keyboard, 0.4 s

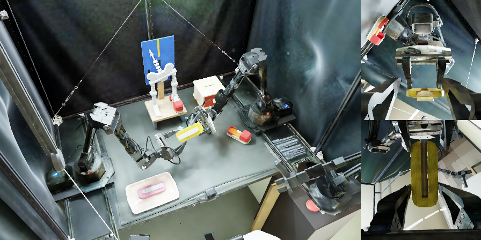R 62 951 832, -57 -17 -80, 49 71 -50, 52. L 0 999 828, 80 -13 58, -47 -73 50, 59. Camera 1153, 0 73 68, 100 0 0

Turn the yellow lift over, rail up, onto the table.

R> d1 s3 x14 L> d2 r1 x1
